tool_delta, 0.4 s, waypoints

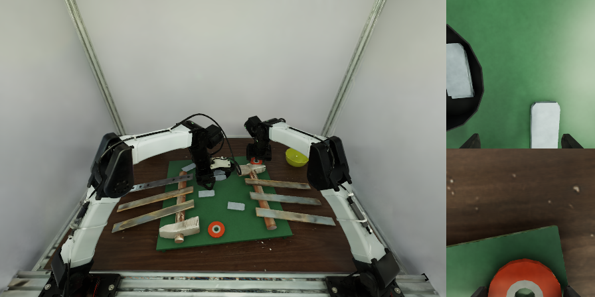R 165 610 667, 2 94 34, 100 0 -7, 56. L -47 580 506, 19 98 2, 10 0 -100, 62. Camera 665, 1 63 77, 100 -1 0

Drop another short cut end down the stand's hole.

R529543455503503497483 L484526500501493498501
